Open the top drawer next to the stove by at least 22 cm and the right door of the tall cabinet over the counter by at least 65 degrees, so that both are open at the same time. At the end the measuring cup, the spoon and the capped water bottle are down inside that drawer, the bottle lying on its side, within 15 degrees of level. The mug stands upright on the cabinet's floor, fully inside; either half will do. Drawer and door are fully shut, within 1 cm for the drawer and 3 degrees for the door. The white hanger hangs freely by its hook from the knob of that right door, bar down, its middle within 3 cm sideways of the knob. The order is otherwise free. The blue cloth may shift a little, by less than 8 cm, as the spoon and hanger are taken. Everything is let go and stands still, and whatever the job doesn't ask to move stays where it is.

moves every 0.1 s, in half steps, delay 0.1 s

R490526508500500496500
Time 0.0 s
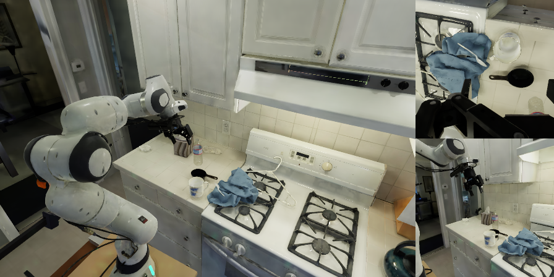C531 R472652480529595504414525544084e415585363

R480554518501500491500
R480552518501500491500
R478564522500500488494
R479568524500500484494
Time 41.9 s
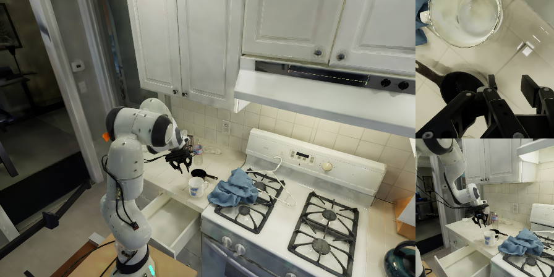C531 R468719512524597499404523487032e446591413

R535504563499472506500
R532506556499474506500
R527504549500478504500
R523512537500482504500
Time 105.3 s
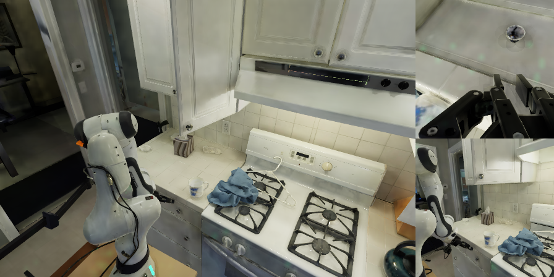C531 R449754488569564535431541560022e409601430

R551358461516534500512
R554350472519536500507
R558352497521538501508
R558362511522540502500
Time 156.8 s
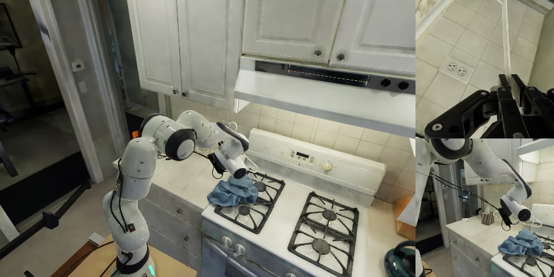C531 R516681540477509597455411497007e466599413

R455474529502508497493
R447472534502508497493
R460476528501508498493
R458474528501506498493
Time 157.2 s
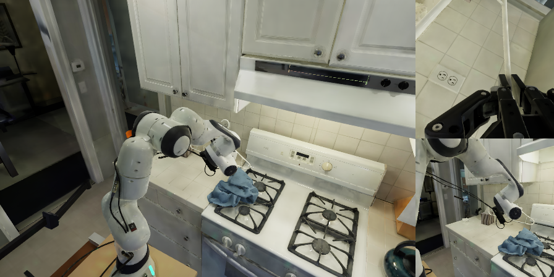C531 R506679544477507597454411496007e462596413

R457472530501508498493
R446470536502508497493
R461474530501508498493
R458472531501506498493
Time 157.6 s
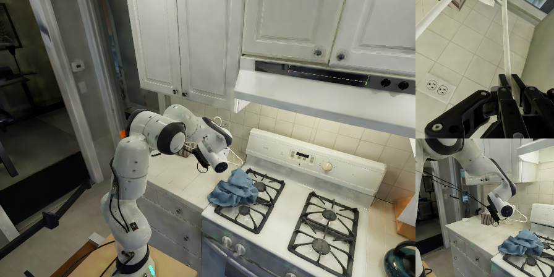C531 R495677548477506597453412495007e457594413

R457470533504506498493
R448468537504508498493
R463474531503508499493
R459470534503506499493
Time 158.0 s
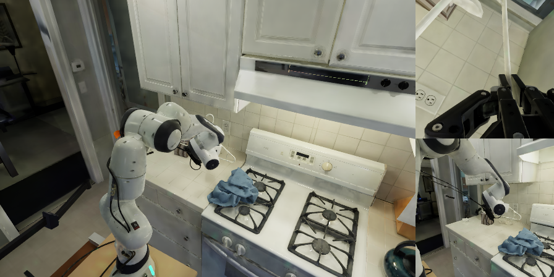C531 R485674552478505597452413494007e453592413

R457466537503506499493
R449460542504508498493
R462466536503508499493
R461458538503506499493
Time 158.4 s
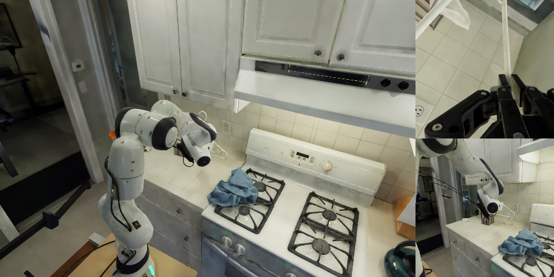C531 R474672557478504597451413492007e450591413

R463452539503506499493
R457442544504506498493
R472450539503508499493
R462428552505508499493
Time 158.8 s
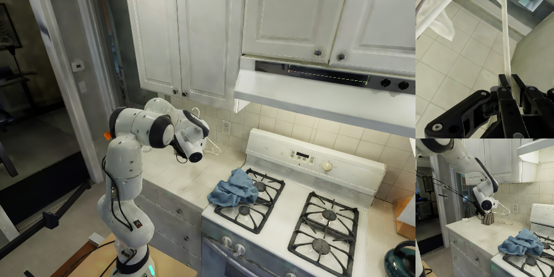C531 R464667560477503597449414491007e446590413

R453408563505508499493
R448386572507506500493
R446372575507506500493
R465384567507506500493
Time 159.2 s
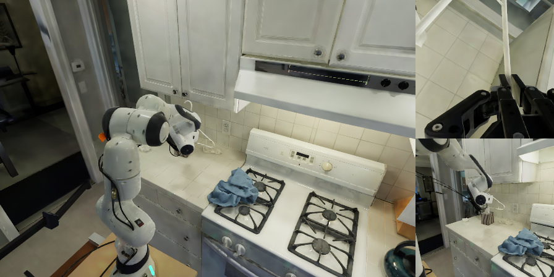C531 R454657566478501597448416489007e442589412

R481402559506506501493
R504436544503508502493
R517462534501508505493
R524476526501508505493
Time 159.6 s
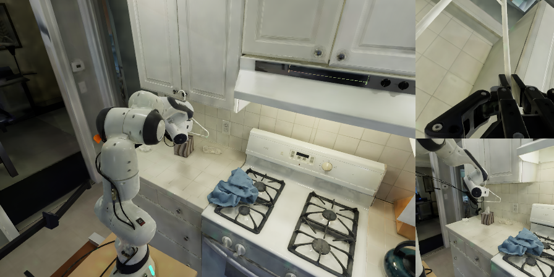C531 R447645571477499597446417487007e439588411

R525482524501506505493
R525482524501506505493
R525482524501506505493
R525482524501506505493
R525482524501506505493
R525482524501506505493
R522484522501506505493
